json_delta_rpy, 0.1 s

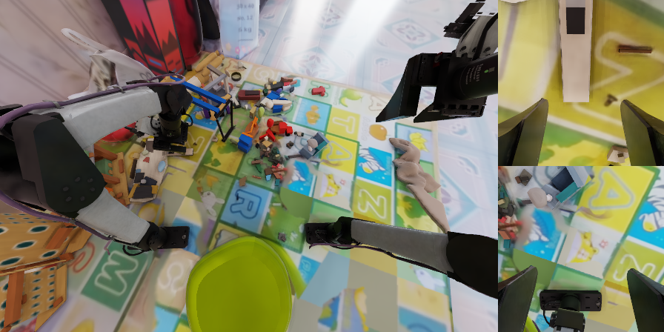R 271 -353 319, 48 0 -88, -2 -100 -2, 87. L 344 262 58, 0 40 -91, 100 4 2, 68. Camera 62 7 571, 34 -3 -94, -2 -100 2

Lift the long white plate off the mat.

{"left": {"position": {"x": -0.1, "y": 0.1, "z": 0.4}}}
